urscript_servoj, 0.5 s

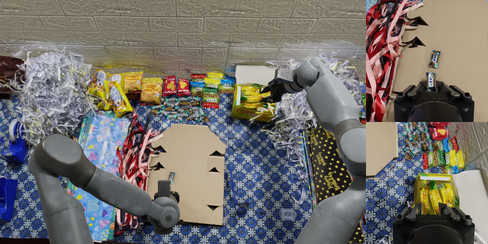R joints 34 54 -102 49 55 -1 -56, 682 -324 183, 26 33 -91, 96 -21 19, 35. L joints 156 65 -77 -128 -142 -31 -65, 327 72 60, 42 0 -91, 0 -100 -1, 22. Camera 59 -3 1262, 43 1 -90, -2 -100 -2
servoj([0.5999, 0.9419, -1.7849, 0.8490, 0.9552, -0.0250, -0.9828]) # right
rq_move(167) # right
servoj([2.7293, 1.1317, -1.3451, -2.2286, -2.4814, -0.5449, -1.1345]) # left
rq_move(200) # left

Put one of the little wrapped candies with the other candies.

servoj([0.6068, 0.9336, -1.7852, 0.8716, 0.9564, -0.0355, -0.9754]) # right
rq_move(166) # right
servoj([2.6771, 1.1103, -1.3798, -2.2668, -2.5140, -0.5205, -1.1547]) # left
rq_move(205) # left
